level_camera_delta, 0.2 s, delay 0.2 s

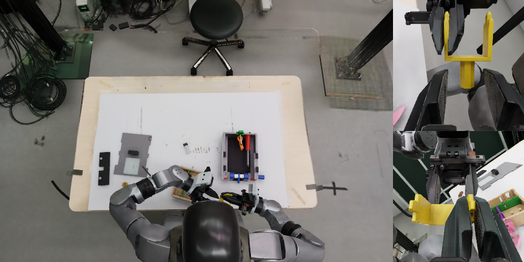R 103 963 78, -95 -6 29, 22 53 82, 4. L 76 966 60, 82 36 -45, -22 -53 -82, 33. Camera 1115, 1 95 31, 100 -1 0

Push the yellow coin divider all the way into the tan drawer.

R500500500500500500496 L505504496500500500501
